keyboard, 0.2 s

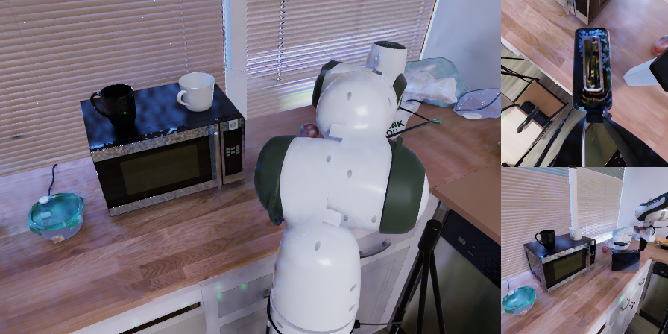R 295 655 828, -3 100 1, 45 0 89, 32. Camera 848, 0 62 78, 100 0 0

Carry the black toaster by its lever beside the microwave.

> a13 s21 e7 x13
